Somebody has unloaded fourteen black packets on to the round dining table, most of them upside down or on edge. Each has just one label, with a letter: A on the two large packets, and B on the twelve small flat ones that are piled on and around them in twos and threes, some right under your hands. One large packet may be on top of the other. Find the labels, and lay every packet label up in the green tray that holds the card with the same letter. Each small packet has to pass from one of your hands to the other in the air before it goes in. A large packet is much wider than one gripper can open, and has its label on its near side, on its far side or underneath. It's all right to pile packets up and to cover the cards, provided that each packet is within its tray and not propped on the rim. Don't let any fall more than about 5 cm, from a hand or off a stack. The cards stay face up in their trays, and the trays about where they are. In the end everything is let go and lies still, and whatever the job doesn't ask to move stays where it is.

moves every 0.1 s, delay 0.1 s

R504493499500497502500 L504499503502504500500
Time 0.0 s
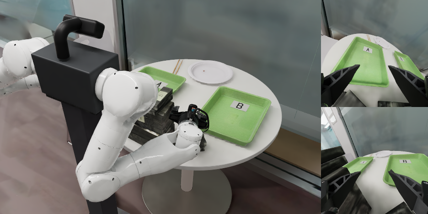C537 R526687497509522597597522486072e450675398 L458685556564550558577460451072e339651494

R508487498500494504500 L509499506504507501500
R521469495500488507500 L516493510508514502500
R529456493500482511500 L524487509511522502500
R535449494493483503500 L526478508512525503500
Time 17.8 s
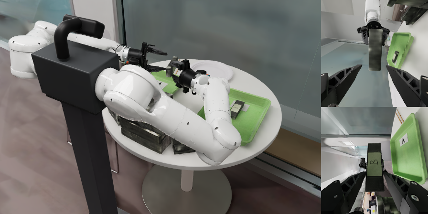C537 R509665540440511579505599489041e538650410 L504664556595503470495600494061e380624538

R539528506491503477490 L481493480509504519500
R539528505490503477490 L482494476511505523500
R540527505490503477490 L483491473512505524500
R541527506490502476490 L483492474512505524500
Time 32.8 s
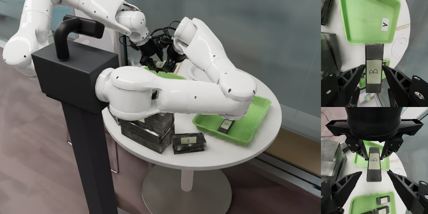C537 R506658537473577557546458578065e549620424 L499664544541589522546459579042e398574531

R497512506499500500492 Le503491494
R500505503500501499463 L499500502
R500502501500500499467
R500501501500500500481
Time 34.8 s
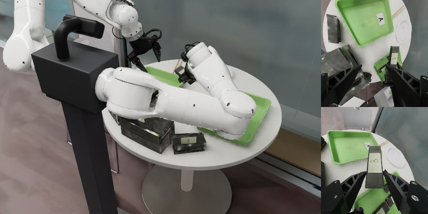C537 R532676539492571570584467542041e547630414 L490656528534593516581462545061e396559519

R548526497502525509490 L488506470506525510500
R548526497501525509490 L488506469507526511500
R548527497502525509490 L489505469507526511500
R548526497502525509490 L489505469506526510500
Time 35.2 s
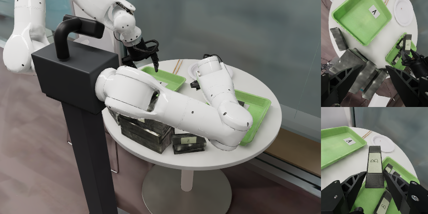C537 R552687538510569572597478508041e545638411 L486659515526596513596473508058e399555513

R548526496502525509490 L489505470506525510500
R548525497502525509490 L489506469507525511500
R548526497502525509490 L489505469507526511500
R544523498502523508490 L489505472506524510500
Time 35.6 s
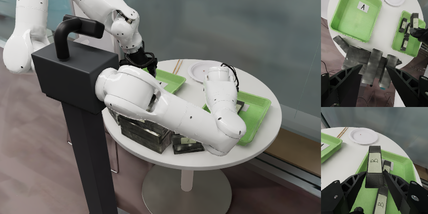C537 R571698537526569567596491472041e541645414 L482661503517597515595488470058e405551508

R539520497502520507490 L490504476505520508500
R527513498502514505490 L492503483504514506500
R517509498501509503490 L494502489502509504500
R508503500501504501490 L496502495501504503500
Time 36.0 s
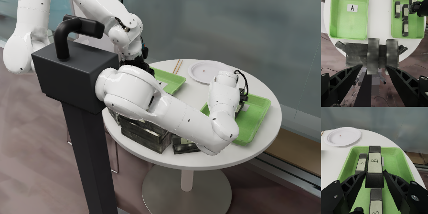C537 R584705536536570561586499450041e538651419 L480662494512598517585498447058e409550503

R503500500 L496502499
L497501500
L498500500
L498500500
L498501500
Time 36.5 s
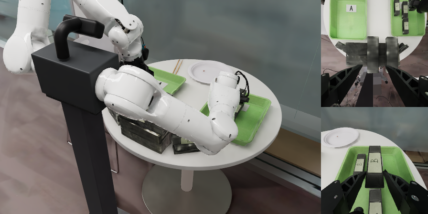C537 R586706536537570561585500448041e538651420 L479662494511598517584500445058e410550503

L498501501
hold
hold
hold
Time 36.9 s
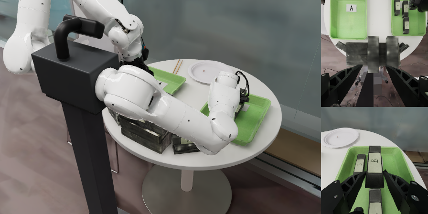C537 R586705536537570561585500448041e538651421 L479663494511598518584501445058e411550502

hold
R502512503 L499512502
R504525506 L499523504
R503532505 L498529504
R504530504 L499529505
R503520502 L500522503
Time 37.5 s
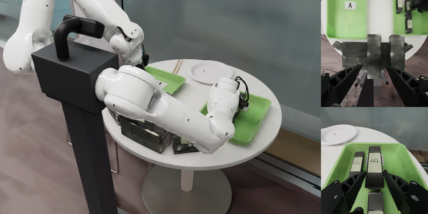C537 R587714538537570561585501447041e536653424 L479671495511598518584501445058e415552504

R501513500 L500514502
R500505500500500500514 L501506501500500500468
R499503500499500500513 L500502501500500500468
R499501501499499500509 L501501500500500499480
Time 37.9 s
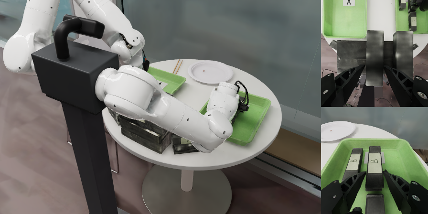C537 R588719538537570561585501447047e536654426 L479676496510598518584501445044e418554505

R499502500 L501501500500500499485
R500495499 L500494500500500500485
R499489497 L500488500500500500485
R496478497501500501500 L501478500
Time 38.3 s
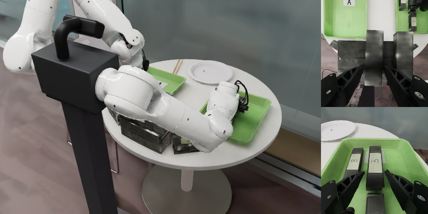C537 R587718538537570561585500448052e536654425 L479675496510598518584501445042e417553505

R494472496 L502472499
R485470496504499508500 L507477502498500495490
R476471497507498515500 L510485505496500492490
R471472496509497520500e501499479 L515494513491499485490
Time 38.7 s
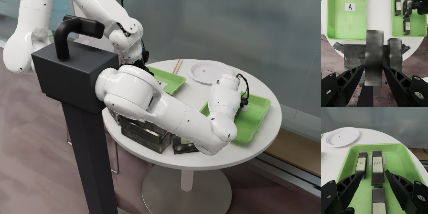C537 R583707536531571563585510448052e538652420 L480666497514598516584497445042e410552506

R465473496511497523500 L521499518487498479490e465519537
R465472495512497525507 L521503521484497477490e464527540
R464472495511497525507 L522504521484497476490
R466473495511497524507 L522504522484497477490
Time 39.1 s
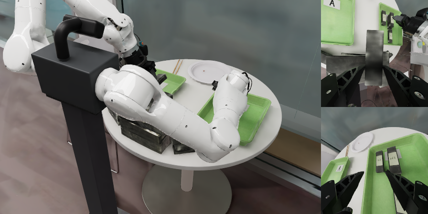C537 R568696535503566575577546456056e538651411 L490664504544590499578461450042e397559518

R464473495511497524500 L522504522483498476490
R465474494510497525506e501493482 L523503524484497476490
R463473495511497525500e501492483 L523504525484496476490e500528518
R464476494511497524500 L524503524484497476490e523515510
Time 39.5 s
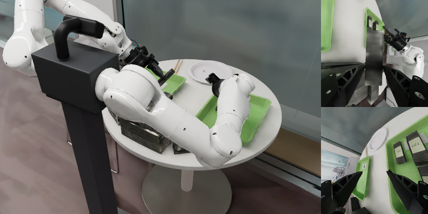C537 R554684533479549584555577469064e537650404 L501664513573566482558426465042e389574530

R463476494511496524500 L522505526485498477490
R465474495510497525500 L522506527485497477490
R464474495510497525500 L522506527485497477490
R467477495510497522500 L520506523487498479490e534543510
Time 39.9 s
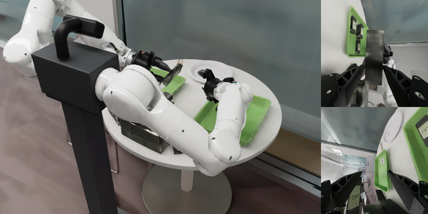C537 R539673531461524589524596485065e535651399 L511663522592529473527405487042e399584535

R470480495509497520500e496501492 L519506520488498481490e530544507
R480486497506498514500e500497494 L513504514492498487490
R486494497503499508500 L508503509495499492490
R493497499502499503500 L505498504498500495490e512506498
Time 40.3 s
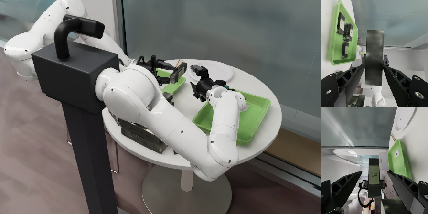C537 R529665530455504589500600496065e534652396 L517665529596504473504400502042e409599538

R497499499 L503499501e510499497
hold
hold
hold
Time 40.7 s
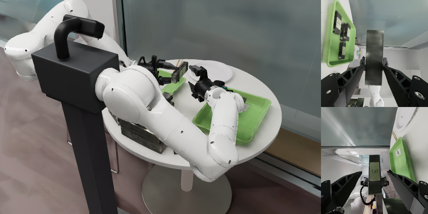C537 R528665529455502589499600497065e533652396 L518665529596501472501400503042e412600537

hold
R494501510
R489501521
R486501525 Le514492494
R487500525 Le519490492
R491501518500500500492 L499502498
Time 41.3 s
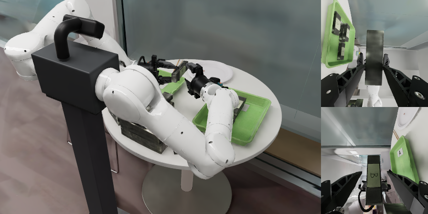C537 R523665537454502589499600497065e532656402 L518664530596500473501400503042e414599536

R494501511500500500492
R498501506499501500463 Le518492491
R499500503499500500467 Le523490489
R499500501500500500481
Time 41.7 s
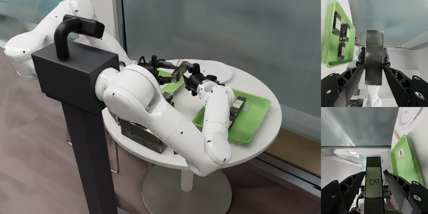C537 R522665541455502589499600497043e532658405 L518664530596500473501400503042e418597535

R499501500500500500485
R499502500500500500485e504495499 L500501500500500501521
R499501500500500500485e505494500 L500500500500500501521e516494492
L500499501500500500516e515495492
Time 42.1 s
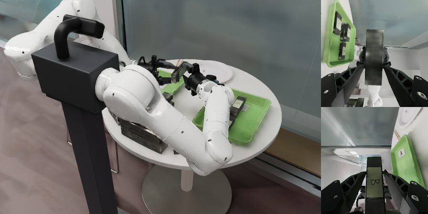C537 R521666541455502589499600497041e532657405 L518665529596501473502400503052e420596533

L499500502
L493499504
L488499505
R503504500498500497490 L480500506
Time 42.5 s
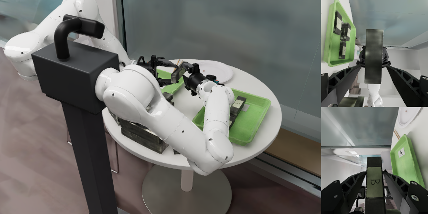C537 R521666541455502589499600497041e533657405 L516665530596501472502400503061e422594532

R506508499496500494490 L475499506501500501500
R513516496493500487490 L478499499505500508500e500472491
R518523494490500481490 L484498491508500514500
R522525493488500478490 L490497480512501519500
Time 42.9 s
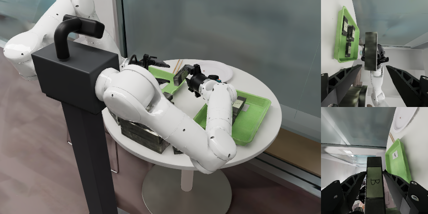C537 R525671540456515589512599489041e535654405 L508665530596509472509400498061e420587530

R522525493488500477490 L492497476514501522500
R521525493488500477490 L493495474515502523500e522440442
R521525494488500478490 L493495475515502524500e521446434
R521525494488500478490 L492497476515502524500
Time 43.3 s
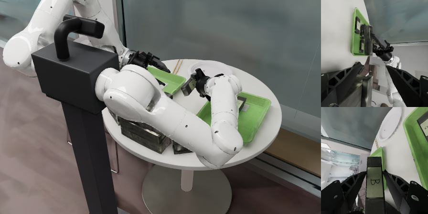C537 R535682537467544584543586472041e538649405 L505665519586545475540411479061e425566513

R521525493488500478490 L494494475515502522500
R521525493487500477490 L494495475516502522505
R521525493487500477490 L495494476516502522505e489475446
R520525494488499478490 L496494476515501522500e484482458
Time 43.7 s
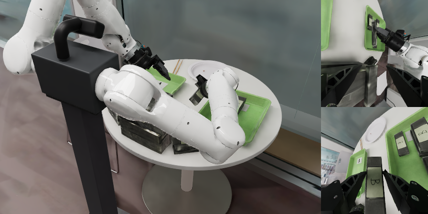C537 R546693534487567573567560457041e540647408 L502665509563576486567437461064e428551486

R520526493488499478490 L499492473514501521500
R521526493488500478490 L498494473515503522500
R521526493487500478490 L498495476515503522500e502500470
R518524494488499481490 L500495479514502519500e503502489
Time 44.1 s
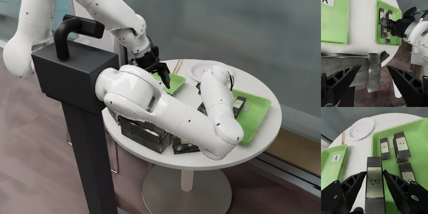C537 R555703531511579560582527449041e540648413 L498664498533594504582474449065e426547469

R517521495490500483490 L502495477510501516500
R512515496493500488490 L501499484507501511500
R506510497496500493490 L503500491505501506500e506503507
R504504498498500496490 L501501498502499503500e503501513
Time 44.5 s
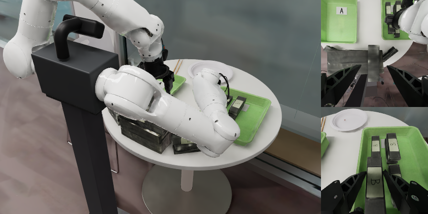C537 R561711529528582550585503448041e539650417 L497662491512598517583500445065e427548465

R501502500e503496501 L502503496
Re503495501 L501503500
R502500499 L501503501
L501503501
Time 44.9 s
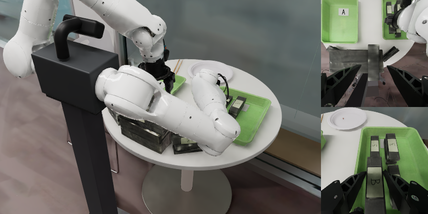C537 R561711529530582550585501448041e539649418 L497662490510598518583501445065e428548468

L500503501
L500501502
hold
hold
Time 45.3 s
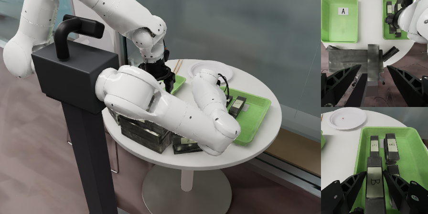C537 R562711529530582549585500448041e539649418 L498663490510598518584501445065e428548468

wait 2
L502506503497500502500
L503512505494500504500
R502513503 L504518510490499506500e516515548
R504525506 L505521512487499508500e518522561
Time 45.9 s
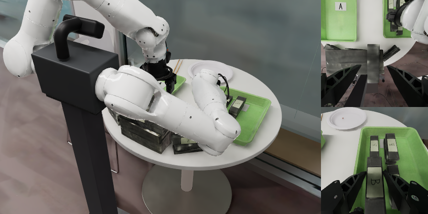C537 R562712530530581550585500448041e539649419 L498666492506599512584501445065e432551472

R503531505 L507523511490498505500
R503530504 L508523511495499503500
R502521501 L504517507e506516530
R500513499 L503510506e499512531
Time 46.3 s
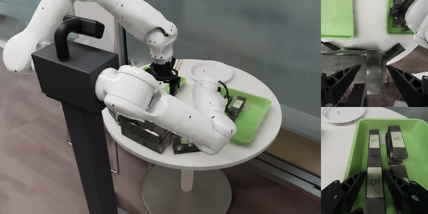C537 R563723532530581550585501448041e538652422 L500674497499600501584501446065e438558488

R500506500500500500514 L503504499498500499461
R498504500500500500512 L502501498499500499461
R499502499500500500509 L501500499500500500473
R499502499 L500500499500500500485e496506517
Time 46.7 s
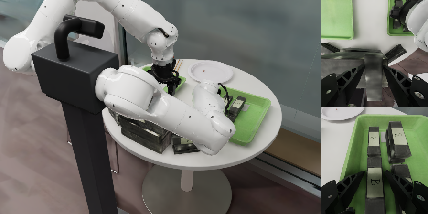C537 R564725532530581550585501447051e537653422 L501676498499600500585501447042e437561495

R499495499 L500495499500501500485e492505520
R498489498 L501489496499501500485
R498478497 L501482498
R497471497 L501476501
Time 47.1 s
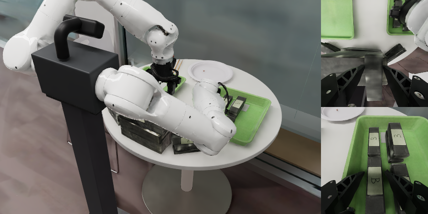C537 R563722531530582549585501447052e538652421 L500674497499600500584501446042e435561500

R498470498503499503500 L503479503497497499490e488500515
R500473499505498505500 L505485502494495499490e491506521
R503476496506497506500 L508493503486490501490
R501479497506497508500 L510497504480486502490
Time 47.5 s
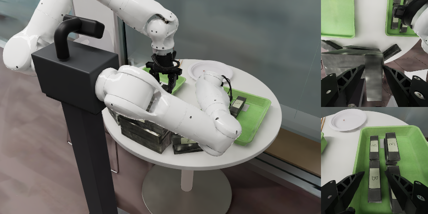C537 R563711530525581554586507449052e540648416 L502667497499600492587497450042e432562504

R501480496506497509507 L510499510479482502490
R500480497507497508507 L509499511479481504490
R500481496507497508508 L507498512479480505490
R498481497507497509505 L506499513479480505490
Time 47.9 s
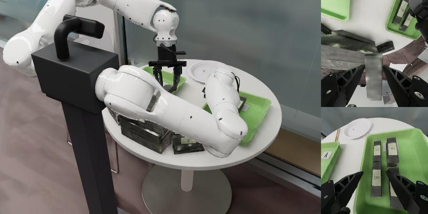C537 R563703528512578562586523455059e542643410 L506665498501592462596489475042e432572515

R499480497507498508506 L504500513479480506490
R499480497507498508500 L504501512478480507490
R497480497507497508500 L502502513479480507490
R497480497507497508500 L501503513479480507490
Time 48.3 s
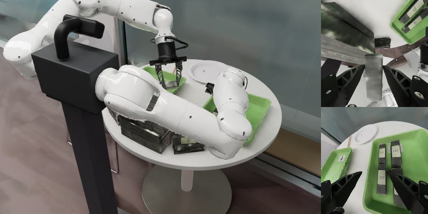C537 R562695528500571570584538461065e543639405 L509664502509576436600494507042e430584524

R498481497506498509500 L499503511479481508490
R497481497506498509500 L499504511479481508490
R496481497507498508500 L499504511478481507490
R495482497507497508500 L498505510477481507490
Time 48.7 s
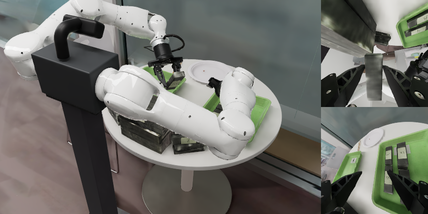C537 R560687527488563577580552469065e544635401 L510664506524556420594509534042e426596531

R495482498506497508500 L498506510477482508490
R494481498506498509500 L499506509477483507490
R493481498507498509500 L500506509476484506490
R492481498507497508500 L501506509475484506490
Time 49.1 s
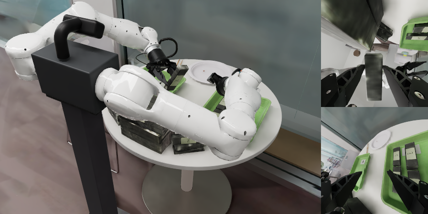C537 R556679526477553582573564478065e544633399 L511666510542531415580532551042e420607535

R492481498506497508500 L503505509475485506490
R491481499506498509500 L506503509474485505490
R490481499506498509500 L510500509474487504490
R489481498507497508500 L513498509473488504490
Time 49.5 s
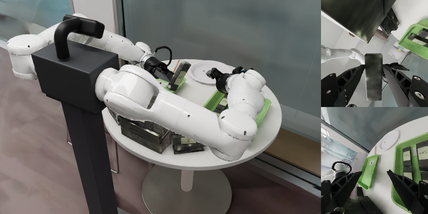C537 R552671526468542585565575488065e544632397 L515667514559505420565556552042e415619536

R488480499507497508500 L518493509472489504490
R488481499507497509500 L521491509472490505490
R486481500507497509500 L524488512472491504490e501530491
R486481500506498508500 L525486514472491504490e502528490
